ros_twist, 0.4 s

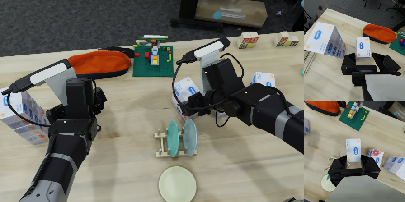R 379 -82 105, 51 24 -83, 41 -91 -1, 56. L 400 285 129, 68 32 -66, 43 -90 0, 79. Camera 19 90 768, 49 -5 -87, -11 -99 0

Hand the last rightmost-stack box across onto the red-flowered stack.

right_twist: {linear: {x: 0.000, y: 0.001, z: -0.017}, angular: {x: -0.02, y: 0.01, z: 0.01}}
right_gripper: {position: 0.043}
left_twist: {linear: {x: 0.005, y: 0.003, z: -0.011}, angular: {x: 0.00, y: 0.00, z: 0.00}}
left_gripper: {position: 0.080}
